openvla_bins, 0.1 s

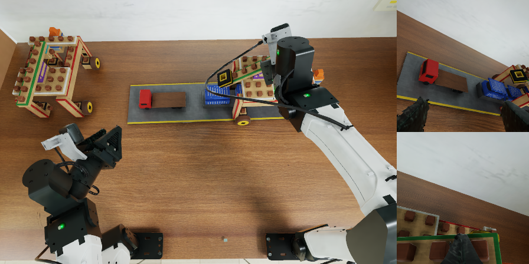R 221 -211 635, 17 -68 72, 89 -20 -40, 0. L -222 1 592, 27 -78 56, 82 -12 -56, 60. Camera 785, -1 -36 -93

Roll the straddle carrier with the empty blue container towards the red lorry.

128 128 128 128 128 128 0 128 128 128 128 128 128 163
